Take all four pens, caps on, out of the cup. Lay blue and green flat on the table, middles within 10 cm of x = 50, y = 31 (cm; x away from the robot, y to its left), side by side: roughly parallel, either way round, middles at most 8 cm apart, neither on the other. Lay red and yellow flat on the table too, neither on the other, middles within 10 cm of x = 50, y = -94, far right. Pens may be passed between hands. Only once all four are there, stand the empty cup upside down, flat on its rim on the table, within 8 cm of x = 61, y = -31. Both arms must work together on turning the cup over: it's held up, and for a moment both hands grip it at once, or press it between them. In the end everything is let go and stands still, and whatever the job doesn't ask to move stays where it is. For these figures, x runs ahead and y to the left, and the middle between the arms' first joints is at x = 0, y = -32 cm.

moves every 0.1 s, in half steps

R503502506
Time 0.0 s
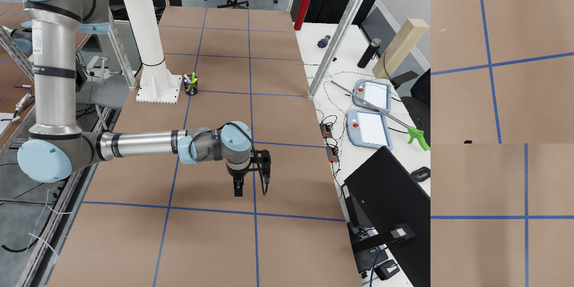C555 R530688338512599506494506400088 L546681715510599503479505402088

R510504521
R519512546500502502500
R533518579500504504500
R545526616499504506500
R554536655501506506500
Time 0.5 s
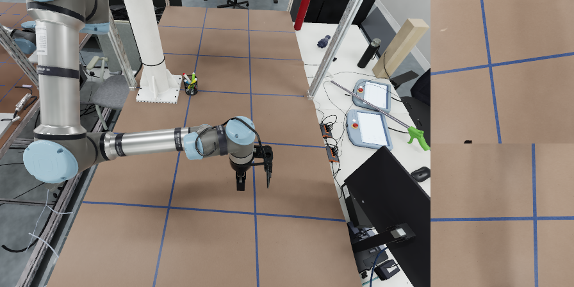C555 R533690346510599505493506400088 L546681715510599503479505402088

R556546693501508508500
R553556730501510510500
R544564765503510510500
R531550714503508508500
R517556738505508507500
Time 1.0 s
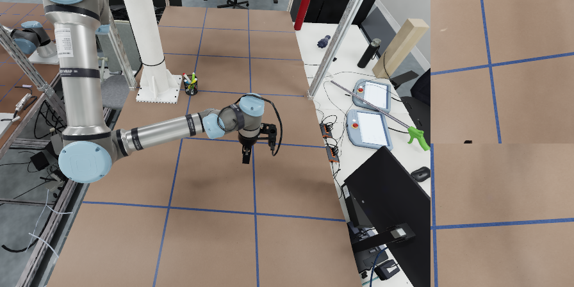C555 R540698378506600506487506401088 L546681715510599503479505402088

R500562766507510509500
R495550716507508507500
R477556754509510509500
R452560785511512511500
R456546733509510509500
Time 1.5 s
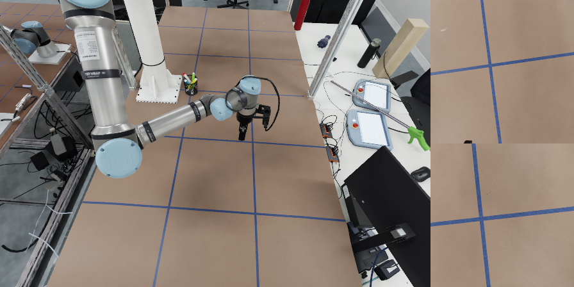C555 R539707415501600509482509402088 L546681715510599503479505402088

R430550770511512511500
R442534700509510507500
R417538737511512511500
R386538771514516515500
R401530725512512513500
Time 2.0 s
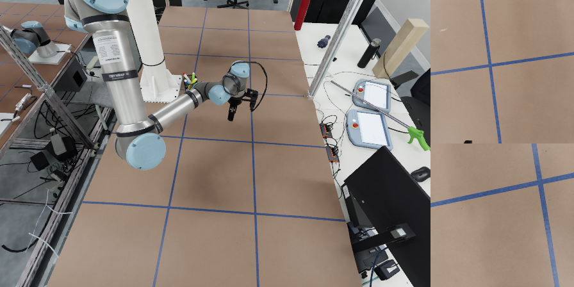C555 R528714450497599515475513404088 L546681715510599503479505402088

R370526754514516517500
R399516687512512513500
R370512714514514517500
R340506734516516520500
R365502691514512517500
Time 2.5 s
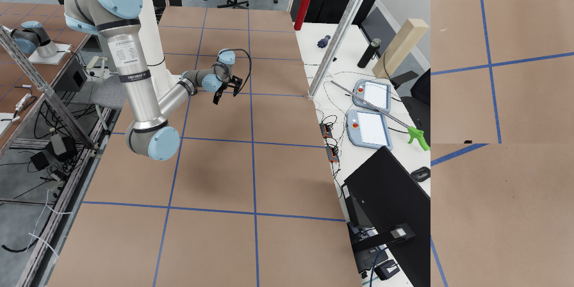C555 R510717483490597522466517407088 L546681715510599503479505402088

R340494706514516518500
R324486705515516522500
R357486661512514517500
R344478665512514521500
R341472657512514521500
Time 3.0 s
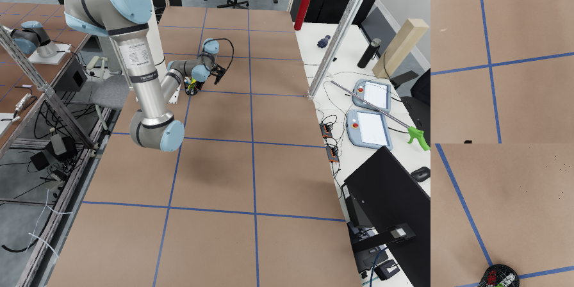C555 R487716511482594529457519412088 L546681715510599503479505402088

R336466654513514523500
R343464639511514523500
R364466616508512519500
R397472584508510515500
R434480556505506509500
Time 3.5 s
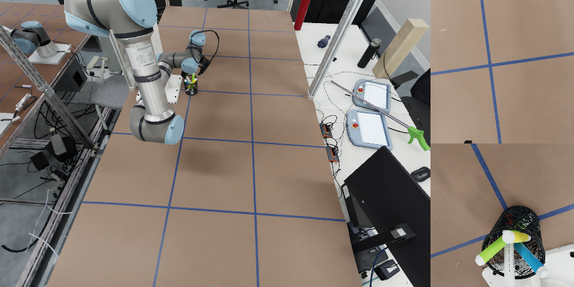C555 R465712530475590535450519416088 L546681715510599503479505402088

R461486533503504506500
R480492518
R489494509
R494496505
R496496504
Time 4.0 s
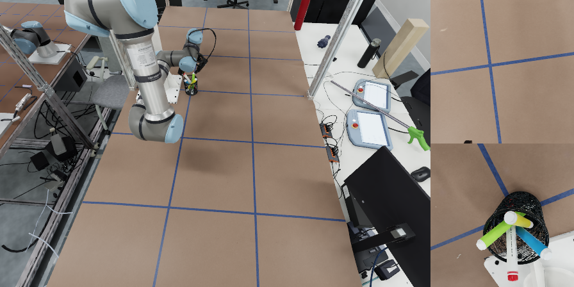C555 R462711532473589536448518416088 L546681715510599503479505402088

R498496502
hold
hold
hold
hold
hold
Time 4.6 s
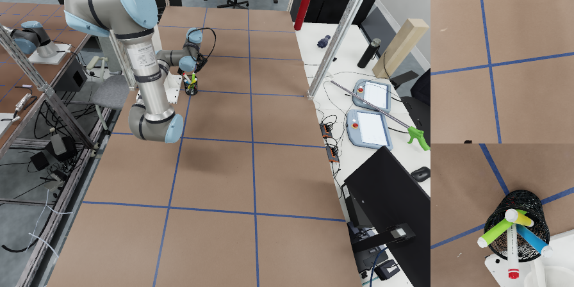C555 R462710533473589536448519417088 L546681715510599503479505402088

R498512504500500500460
R497524508500498500460
R495534513500498500460
R494542515
R494546515500498500464
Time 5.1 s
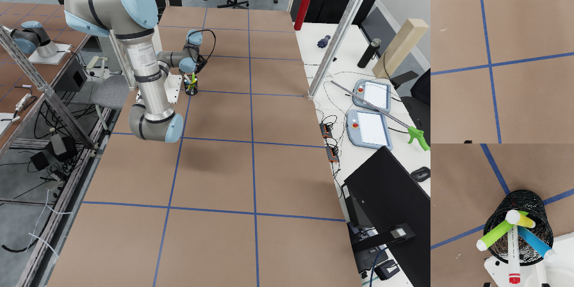C555 R461713534473589536449519416052 L546681715510599503479505402088

R492548515500498500479
R494544515500498500489
R493538513500498500489
R493532511
R493526509
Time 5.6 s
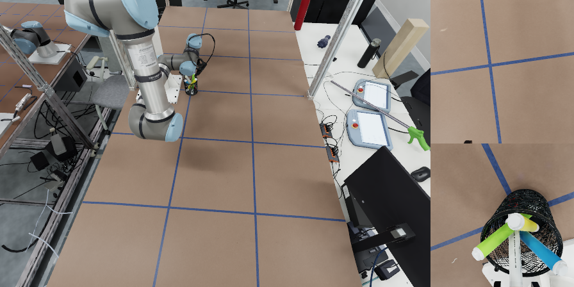C555 R460719536473589536449519416037 L546681715510599503479505402088

R495522507
R496516504500500500464
R496510502500500500464
R498506502500500500464
R498504502
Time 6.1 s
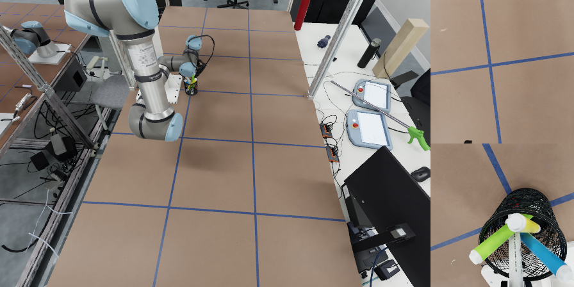C555 R460721537473589536450519416018 L546681715510599503479505402088

R500504500500500500479
R500502500500500500486
R500502500500500500486
R500502498500502500486
hold
hold
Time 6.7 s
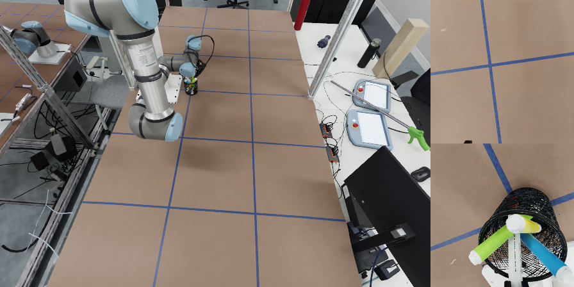C555 R459721537473589536449519416015 L546681715510599503479505402088

hold
hold
R494492499
R488482501
R482470502
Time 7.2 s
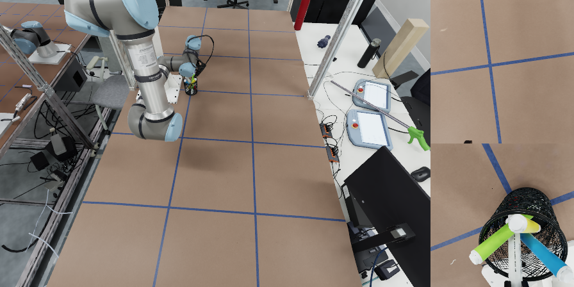C555 R459721537473589536449519416015 L546681715510599503479505402088

R478462504
R477458507
R477456507
R475454507
R475454509
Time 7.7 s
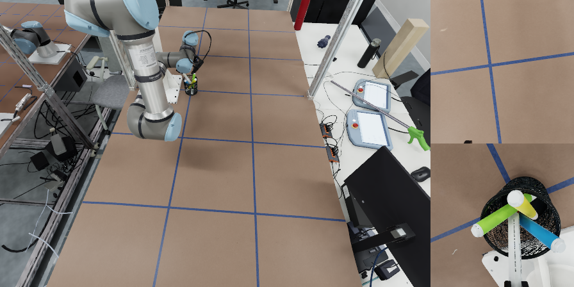C555 R456715538473589536449519416015 L546681715510599503479505402088

R477452509
R479452506
R481450506
R483450506
R483450506
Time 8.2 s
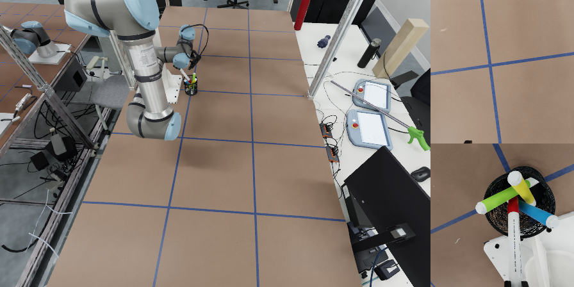C555 R452709538473589536449519416015 L546681715510599503479505402088

R483448506
R483448506
R485450506
R488450503
R494450499
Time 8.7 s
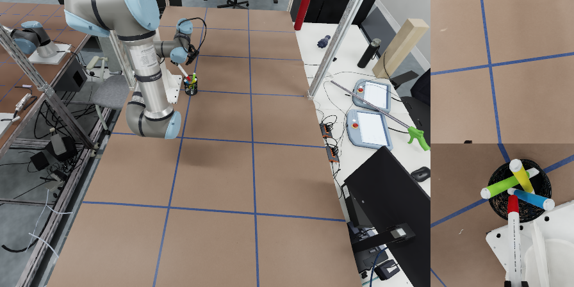C555 R450703539473589536449519416015 L546681715510599503479505402088

R498448496
R499448494
R501446494
R501446492
R503446492
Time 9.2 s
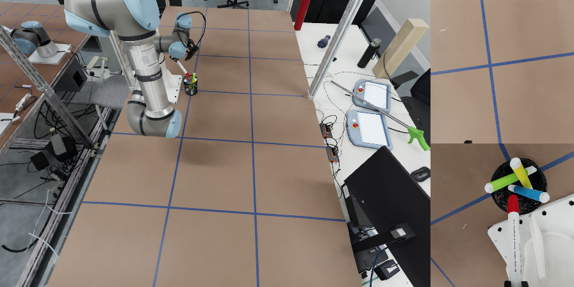C555 R450695538473589536449519416015 L546681715510599503479505402088

R503448492
R505450489
R507450487
R508450485
R508450485
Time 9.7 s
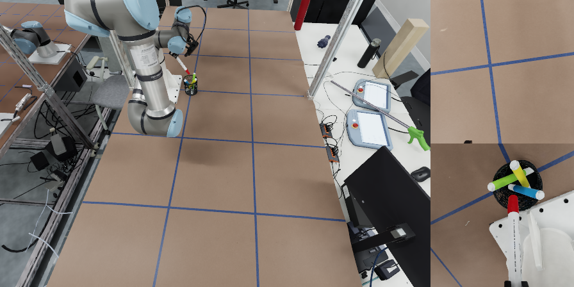C555 R450688536473589536449519416015 L546681715510599503479505402088

R508450485
R508450483
R510448483
R510450483
R507462487
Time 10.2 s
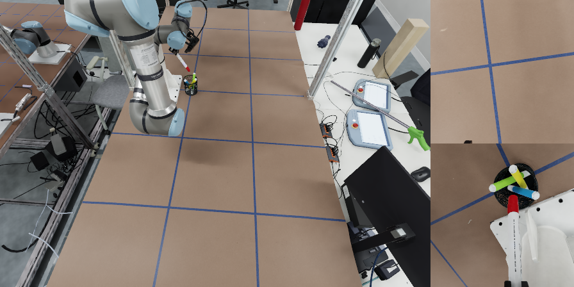C555 R452681534473589536449519416015 L546681715510599503479505402088

R505472491
R504482496
R502488498
R502492500
R500494500
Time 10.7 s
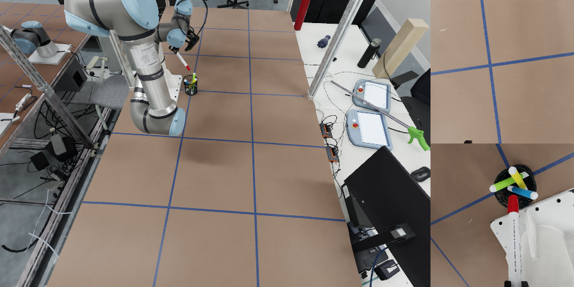C555 R452679533473589536449519416015 L546681715510599503479505402088

R500496500
hold
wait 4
R532530484492506497490
R619606428472522485490
R739706324446546470490
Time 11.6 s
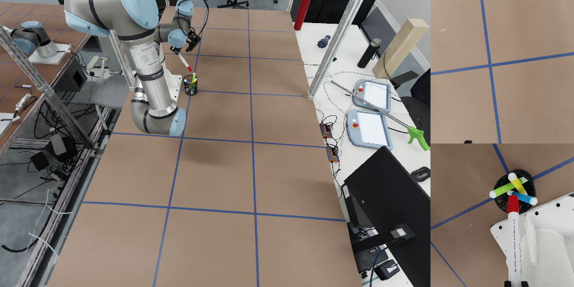C555 R457682530476591534447517417015 L546681715510599503479505402088

R724694331448544472490
R681654356459536477490
R747692248442552466490
R693648291455542473490
R655616325463534478490
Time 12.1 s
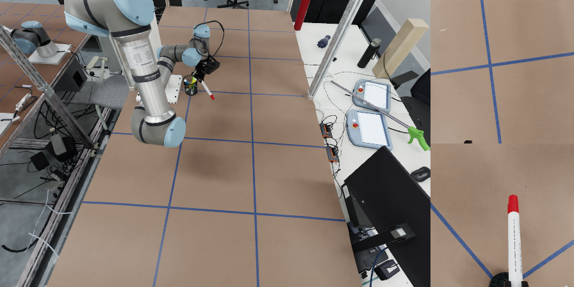C555 R490710503496599512430506428015 L546681715510599503479505402088

R719654183442552468490
R673620237453540475490
R638594279461534480490
R678612135442550470490
R635584203455540477490
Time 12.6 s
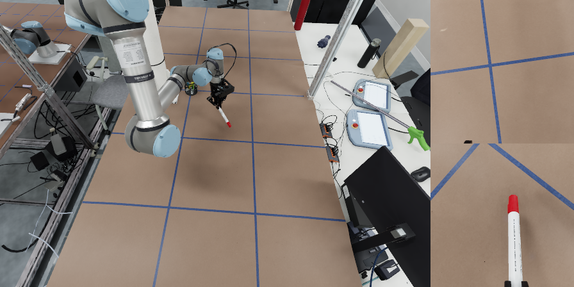C555 R516727465509599488417501444015 L546681715510599503479505402088

R607564254464532482490
R616564142449544476490
R584546215460534482490
R562534269468528486490
R557530210462534484490
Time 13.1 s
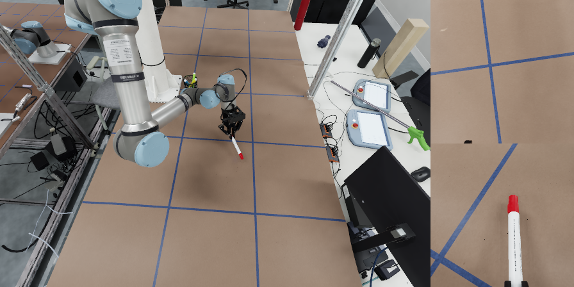C555 R531735425514593466409499459015 L546681715510599503479505402088

R537520278470526487490
R532516271470526487490
R517510335479518490490
R510506390485512494490
R505502435492506497490
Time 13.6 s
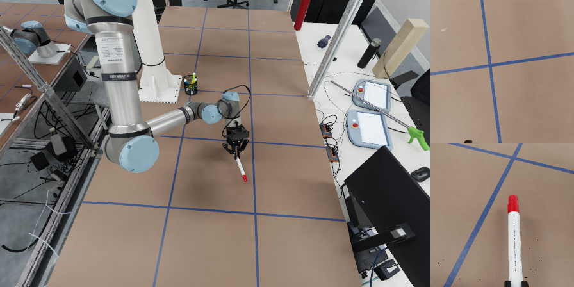C555 R536738394515586451404500471015 L546681715510599503479505402088

R502502466
R500502482
R499502488
R499502492
hold
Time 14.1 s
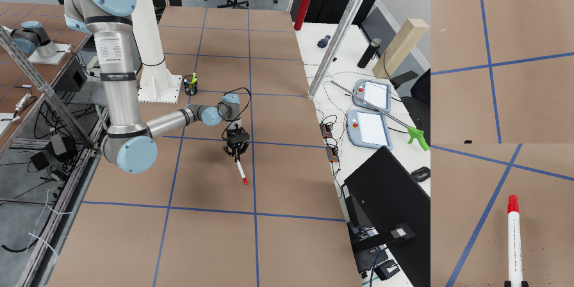C555 R536738390515585450404500472015 L546681715510599503479505402088

hold
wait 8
R500512502
R500522502
R500534502
R498540502
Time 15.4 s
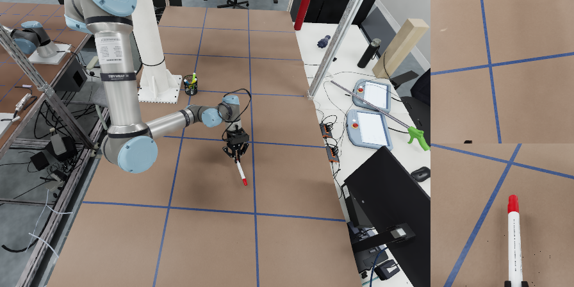C555 R536740390515585450404500472015 L546681715510599503479505402088

R500540500
R500532500
R500528500
R500526500
R500522500
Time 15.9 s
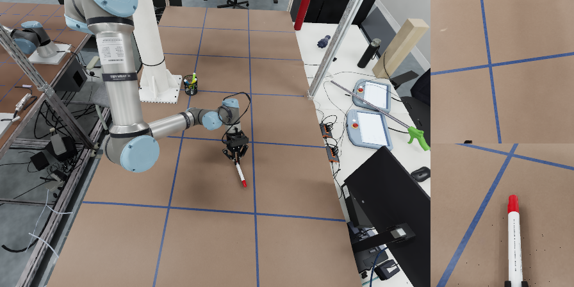C555 R536745390515585450404500472015 L546681715510599503479505402088

R500520500
R500514500500500500516
R500510500500500500516
R500506500500500500516
R500504500500500500516
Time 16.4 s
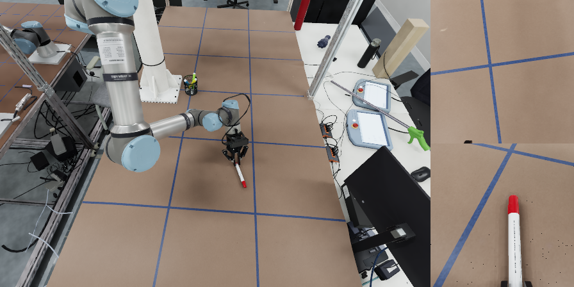C555 R536747390515585450404500472026 L546681715510599503479505402088

R500502500500500500508
hold
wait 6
R500488498
R500476498
R500464498
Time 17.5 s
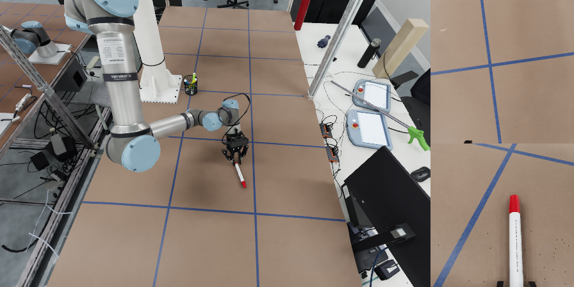C555 R536746391515585450404500472030 L546681715510599503479505402088

R500456496
R500456496
R500466498
R500476498
R500486498
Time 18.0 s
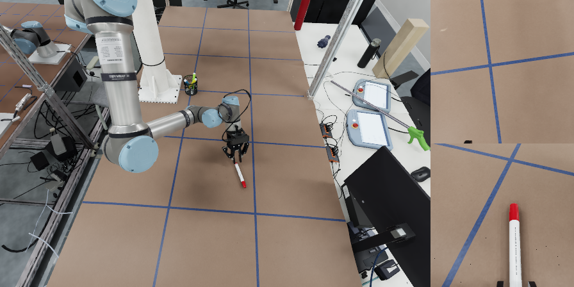C555 R536741391515585450404500472030 L546681715510599503479505402088

R500492498
R500496498
hold
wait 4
L505504489500504500500
L517514456500516500500
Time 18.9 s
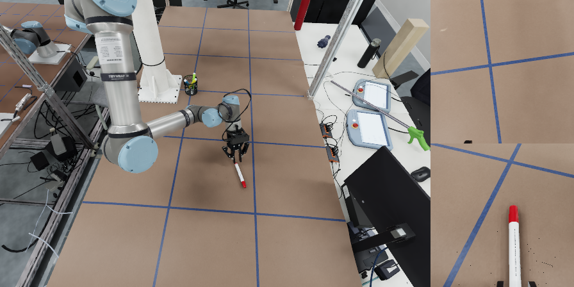C555 R536740390515585450404500472030 L546681715510599503478505403088

L533530404500534502500
L550552335500556502500
L555576260498578502500
L543566294498566502500
L530582235494582503500
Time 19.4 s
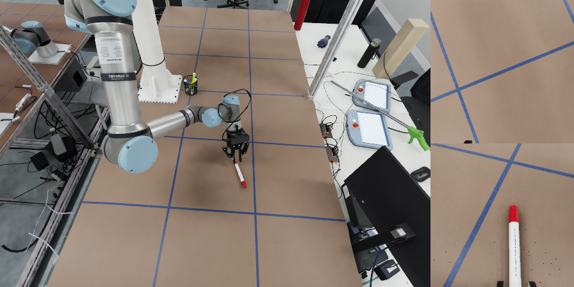C555 R536740390515585450404500472030 L552688691509600500452504412088

L515564297496562500500
L497582229490580501500
L492564288492562501500
L460584209486580502500
L462566271488562501500
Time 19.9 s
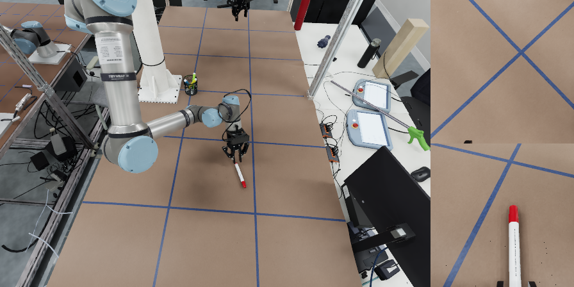C555 R536740390515585450404500472030 L552699655507599493424501436088

L420584189480582502500
L430564256484564502500
L377576184474582505500
L395556254480562504500
L417540318484546504500
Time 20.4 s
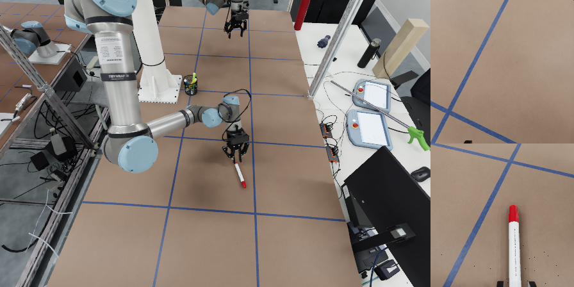C555 R536740390515585450404500472030 L540710614501598481405495468088

L366544262476560505500
L392532317480546502500
L323536238470566505500
L353526293474552503500
L293520242466564506500
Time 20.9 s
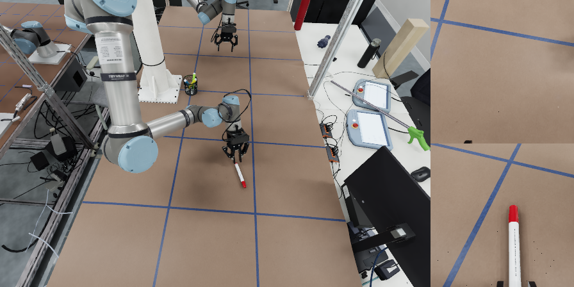C555 R536740390515585450404500472030 L520715582492595471400491497088

L335512304472548505500
L285502273465558508500
L334498332473542507500
L295486314467548508500
L345486363474536505500
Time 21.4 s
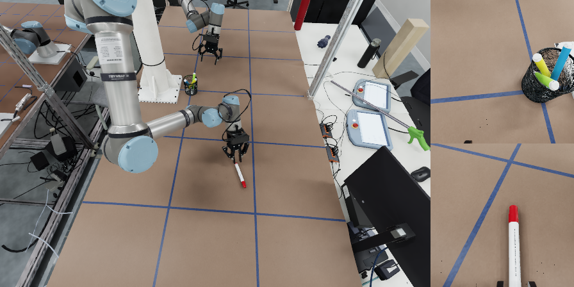C555 R536740390515585450404500472030 L493716552480589460404489524088

L324478355473538507500
L328472367473536507500
L350474388477530507500
L390480420482522504500
L432486451488512503500
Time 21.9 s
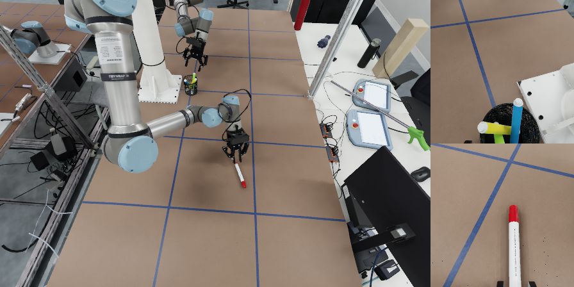C555 R536740390515585450404500472030 L470712534469583453410490541088

L463494474494506501500
L482496486
L491498493
L496500496
hold
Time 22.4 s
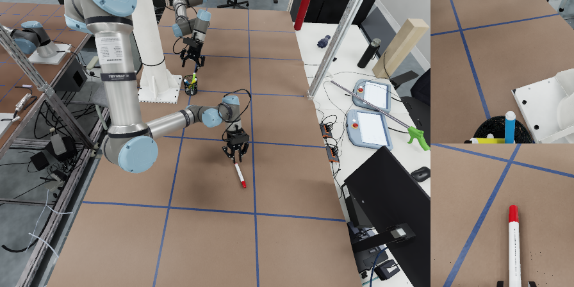C555 R536740390515585450404500472030 L466712531468582452410491543088

hold
hold
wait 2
L497508494500500500460
L492516487500500500460
L488526481500500500460
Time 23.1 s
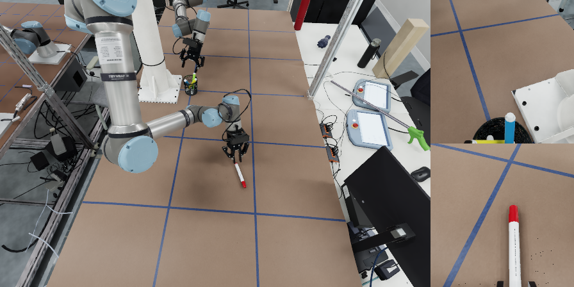C555 R536740390515585450404500472030 L466712531468582452410491543080

L483534478
L486530480500500500463
L486534480500500500477
L485534478500498500489
L485538478500498502489
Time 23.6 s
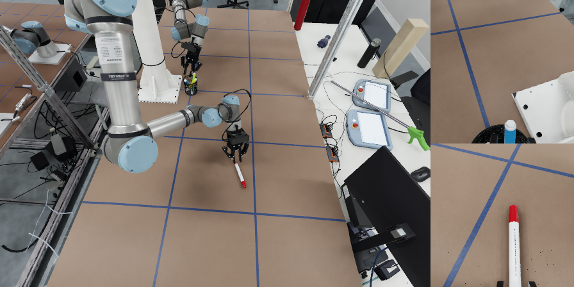C555 R536740390515585450404500472030 L464717527469582452410491543037

L483540476
L486534480
L488530483
L490526485
L493522489
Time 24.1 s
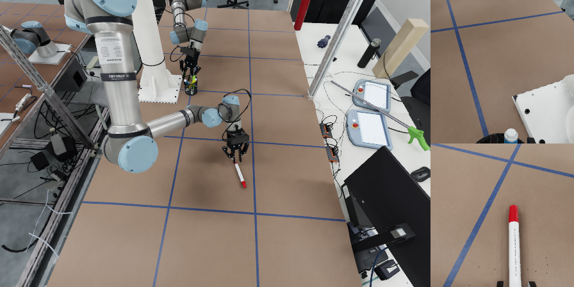C555 R536740390515585450404500472030 L462721524468581451410491543036

L495518491
L495514494502500500464
L498510496502500500464
L498506498500500500464
L500506500
